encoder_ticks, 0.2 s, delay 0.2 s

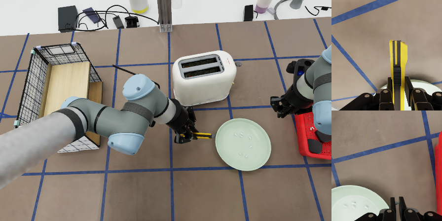R joints 72 -90 121 -124 -90 -5, 465 -379 119, 0 0 -100, -22 -98 0, 9. L joints -114 -110 -113 -45 58 -95, 415 -85 85, -16 -48 -87, 95 -32 0, 20. Camera 173 -23 799, 43 4 -90, -2 -100 -6
2868,1028,3430,637,1024,1988,9,752,800,765,1537,2713,968,20

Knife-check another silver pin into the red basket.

2656,1042,3421,633,1031,1863,0,752,800,765,1537,2713,968,0
